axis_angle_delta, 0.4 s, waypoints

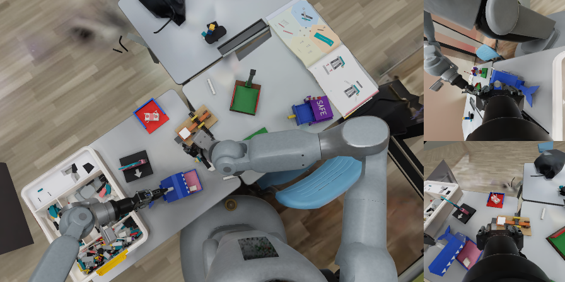R 428 158 93, 35 43 -83, 71 -71 -6, 46. L 245 254 128, 23 -80 -55, -39 44 -81, 25. Camera 257 85 1165, 14 -2 -99, -10 -100 0

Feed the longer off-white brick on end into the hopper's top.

right position: -5.6 -1.5 -1.3; rotation: 0.35 -0.17 0.92 16.9; gripper: 3.9
left position: 0.0 0.0 0.0; rotation: 0.22 -0.78 0.58 0.1; gripper: 1.5
